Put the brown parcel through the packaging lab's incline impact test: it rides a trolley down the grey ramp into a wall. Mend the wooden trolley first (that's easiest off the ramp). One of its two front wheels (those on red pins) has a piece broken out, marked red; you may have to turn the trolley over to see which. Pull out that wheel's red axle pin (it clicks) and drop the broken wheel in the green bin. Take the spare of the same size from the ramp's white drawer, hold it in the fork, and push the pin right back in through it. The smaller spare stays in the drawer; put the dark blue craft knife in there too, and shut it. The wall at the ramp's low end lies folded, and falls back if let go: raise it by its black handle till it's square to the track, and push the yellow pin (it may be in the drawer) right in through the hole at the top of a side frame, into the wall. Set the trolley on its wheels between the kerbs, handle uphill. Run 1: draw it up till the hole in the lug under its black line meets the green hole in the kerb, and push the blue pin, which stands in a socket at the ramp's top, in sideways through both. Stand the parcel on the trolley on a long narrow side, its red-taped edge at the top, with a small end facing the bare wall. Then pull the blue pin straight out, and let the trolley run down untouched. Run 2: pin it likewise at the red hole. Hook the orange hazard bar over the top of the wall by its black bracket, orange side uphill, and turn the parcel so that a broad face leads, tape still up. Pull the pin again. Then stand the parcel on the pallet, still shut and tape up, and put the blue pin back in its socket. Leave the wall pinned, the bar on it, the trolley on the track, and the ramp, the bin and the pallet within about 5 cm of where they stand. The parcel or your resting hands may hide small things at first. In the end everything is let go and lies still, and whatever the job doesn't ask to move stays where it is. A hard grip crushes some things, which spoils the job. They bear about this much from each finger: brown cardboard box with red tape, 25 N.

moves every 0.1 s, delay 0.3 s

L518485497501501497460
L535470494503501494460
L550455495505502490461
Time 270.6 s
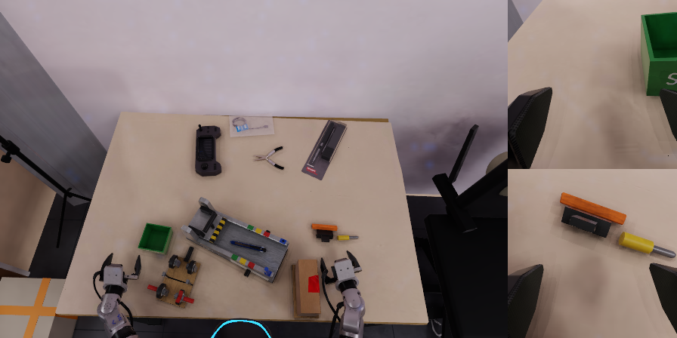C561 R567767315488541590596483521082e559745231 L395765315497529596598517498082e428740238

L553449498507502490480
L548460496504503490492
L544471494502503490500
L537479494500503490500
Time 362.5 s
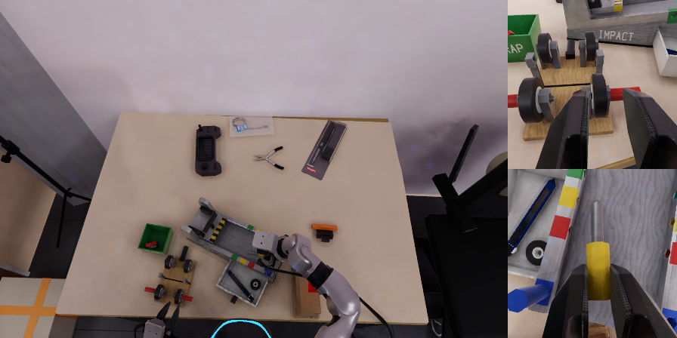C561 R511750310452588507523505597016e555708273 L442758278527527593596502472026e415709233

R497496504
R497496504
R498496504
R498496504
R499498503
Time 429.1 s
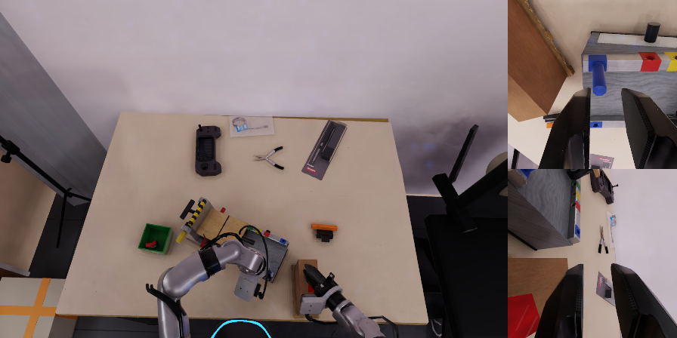C561 R539735299446533577507410544021e573691231 L509740297523597507413517546024e458692281

hold
hold
hold
hold
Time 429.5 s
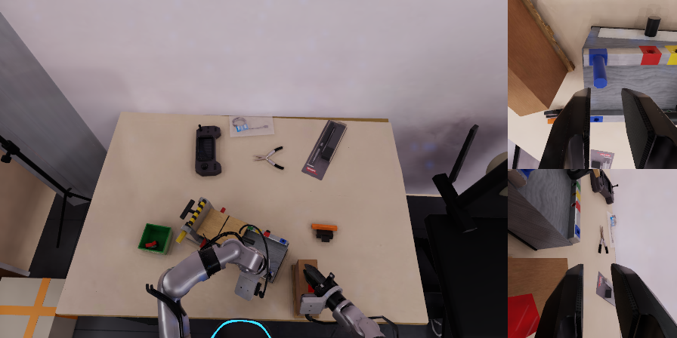C561 R539735299446533577507410544021e573691231 L509739298523597509413517547024e459691281

L505513501500499499500
L510526502499499498500
L510529502
L508523502
L504515503
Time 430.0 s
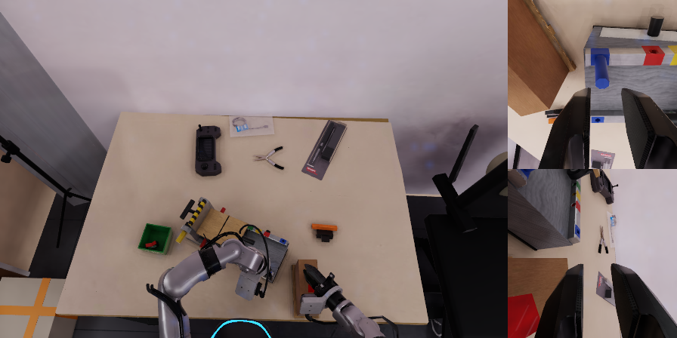C561 R539735299446533577507410544021e573691231 L510741298524597508413518546024e459692281

L502512502
L500508501
L499506499
L499505499499499501476
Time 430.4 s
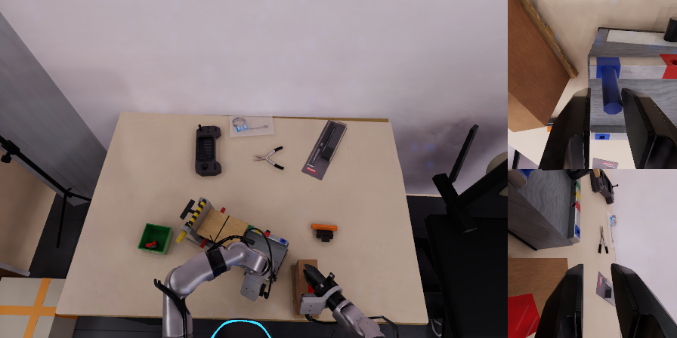C561 R539735299446533577507410544021e573691231 L513748299526596508413519546024e461697283

L499504498499500501476
L499504498499500501488
L500504498499500500490
L500503498499500500490
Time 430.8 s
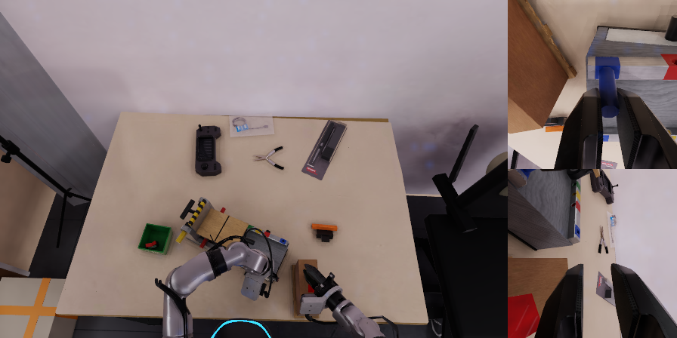C561 R539735299446533577507410544021e573691231 L513749299526596509413519546012e461697283

L500503498499500500490
L498494499
L497486500
L496478499
L496473501
L496473500497498498490
L497475500494496496490
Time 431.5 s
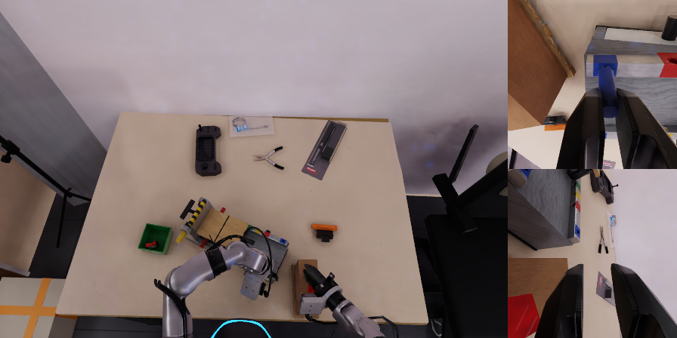C561 R539735299446533577507410544021e573691231 L512747300525596509413519545011e461696283

L498483498489492492490
L499490497486489490490
L499495496484487489490
L500496495484487489490
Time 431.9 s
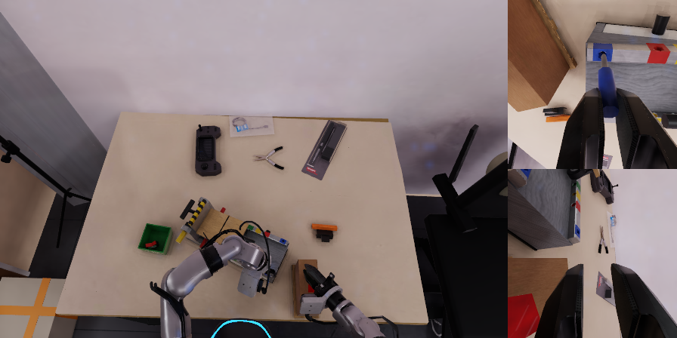C561 R539735299446533577507410544021e573691231 L511739300526596505412522542011e460693282

L499496496484487489490
L499496496484487489490
L500496495483487488490
L500496495483486488490
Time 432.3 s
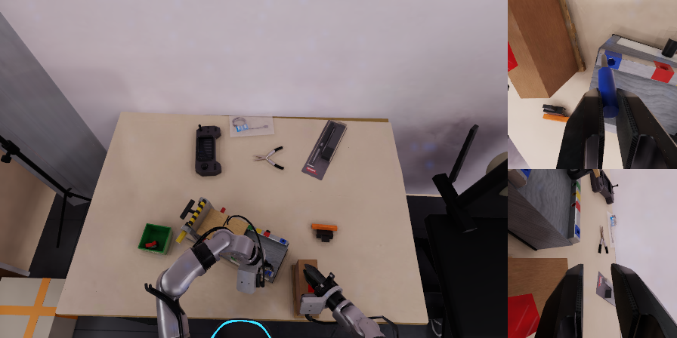C561 R539735299446533577507410544021e573691231 L510738299537592492410538523011e456695282

L501496495483487488490
L501495495484487488490e485513497
L501495495484488488490
L502492496485487488490
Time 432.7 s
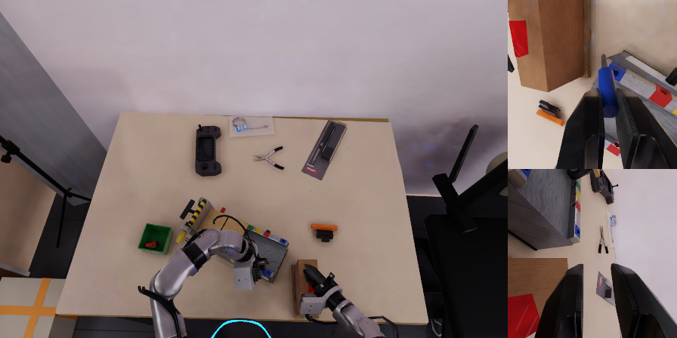C561 R539735299446533577507410544021e573691231 L509738298550585482414551499011e451698281

R492490505493500504509 L502491496485488488490
R484479509486501509509 L502492496484487487490
R477471513482502513505 L502493496484488487490
R476474513481502513500 L502492496484487487490
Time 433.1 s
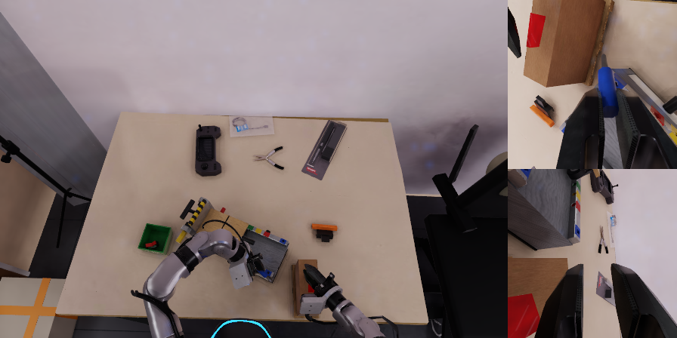C561 R539735299446534577507411545023e573691231 L509738297562574476422557475011e446702280

R475483513480502513500 L502492496484487487490
R475489513480502513500 L501492496484487487490
R476496514480503513500 L502492496484488487490
R477500514480503512500 L501492497484488488490
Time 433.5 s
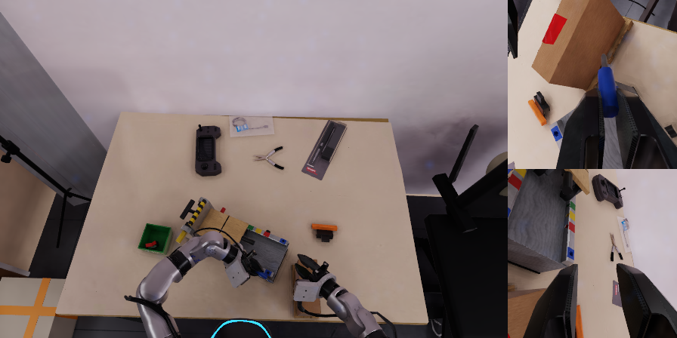C561 R532728303442541570519423561030e574691233 L508738295575561474435559451011e441705278

R480502516480503512500 L501492497484488488490
R479501516481503512500 L500493497484487488490
R479503516481503512500 L500494496484487488490
R478506516481503512500 L500494496484487488490
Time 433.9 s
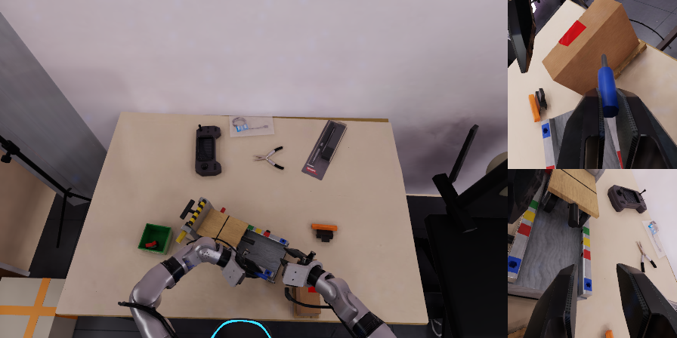C561 R522728307435548560531445578030e574694242 L508737294586546476452554431011e437708275

R479514516482504512500 L500493496484488488490
R478519517482504512500 L500493497484488488490
R479525516483503512500 L500494497484488488490e490511488
R481528516483503511500 L500495497485488488490e491511488
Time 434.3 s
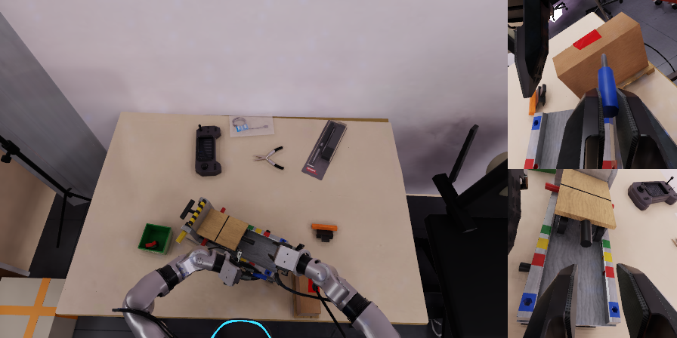C561 R514732311429551549539471587030e571698253 L507736294594531483470544415011e432711272

R487519513489502508500 L500493498490491491490
R493505509496502505500e494513508 L499491499491491491490
R498496506e499507502 L498494499488490490490
R497492504503500501500 L496496498485488488490
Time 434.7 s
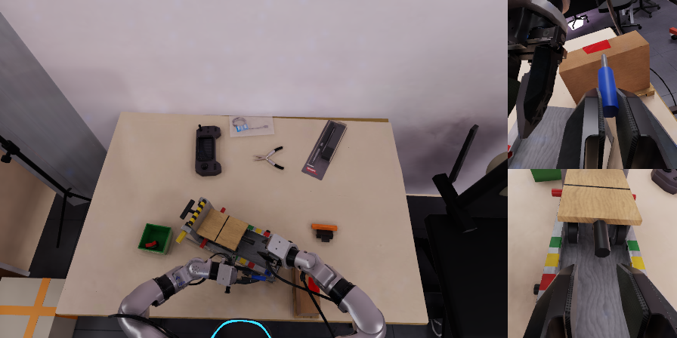C561 R506743315424552539544497590030e566704262 L507737293598518493488529405011e429714268

R496490504504499500500 L496497498484488487490
R497492503503499500500 L494499498484488488490
R497493503503499500500 L494500498483489488490
R497494503 L492501498483488488490
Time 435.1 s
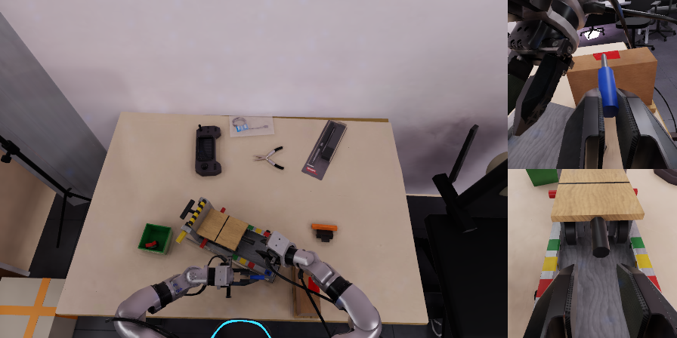C561 R506745316423550539547502588030e565707264 L505736293600508504503515401011e427716265

R498496502 L491502498483488488490
R499497501 L490504499484488488490
L489505499484489488490
L488507500483489488490
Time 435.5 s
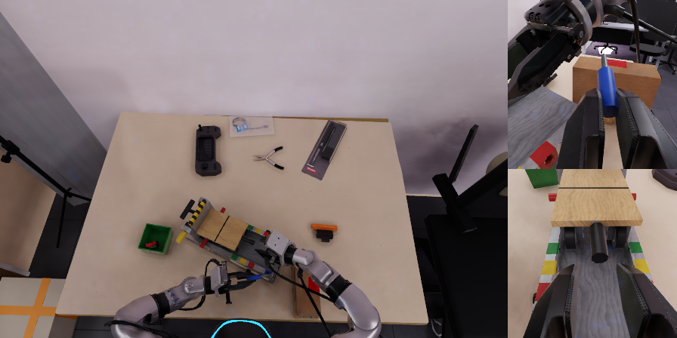C561 R505744316423550540546501589030e565707264 L503738293598498519519493402011e425719261

L488507499483489488490
L487508499483489489490
L487509499483489489490
L487510499483489488490
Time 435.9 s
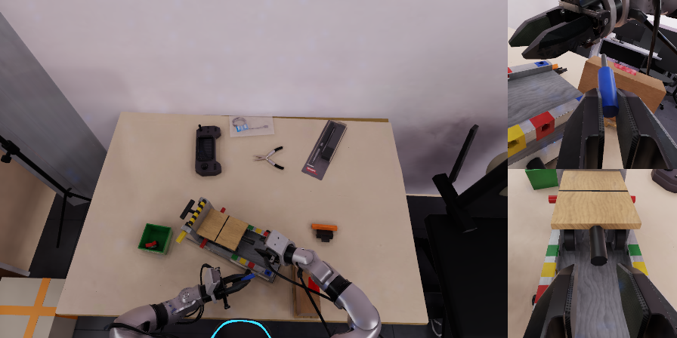C561 R505743317423550540546500589030e565707264 L499742293594492534531471410012e423722257

L487510499482489488490
L487510498482489488490
L487510498483489488490e498508484
L487511498483489488490e498509483
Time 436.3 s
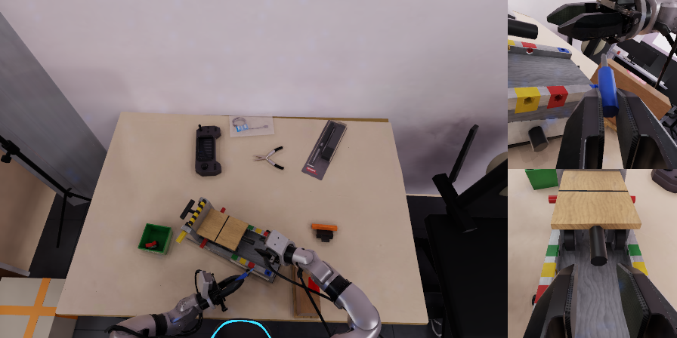C561 R505743317423550540546500589030e565707264 L494746294586491549539449423012e423725253

L487509499484489488490
L488508500484490488490
L488509499483489488490
L487510499483489488490
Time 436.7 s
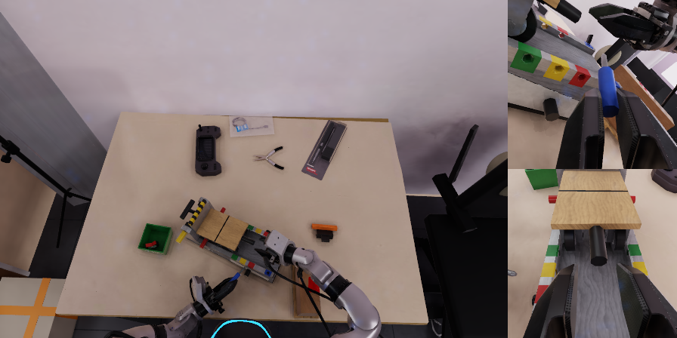C561 R505743317423550540546500589030e565707264 L488751294577494564542429443012e422728249

L487510498483489488490
L492506498489493492490e499504485
L494505498490494492490e499504484
L495504499491494493490
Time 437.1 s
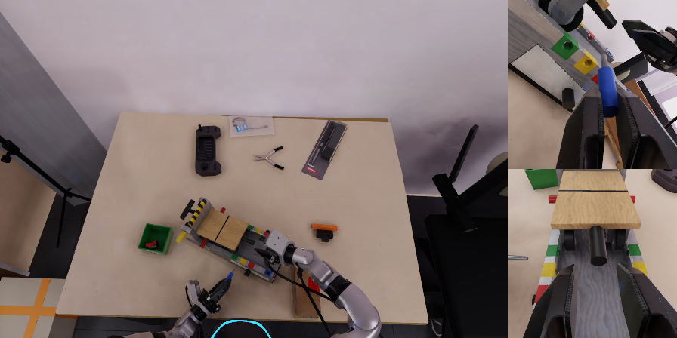C561 R505743317423550540546500589030e565707264 L483756295567500574539415465012e422730245

L496502500492495493490
L500501501494497495490
L503500503496499497490e502506491
L505500504498500498490e503508490
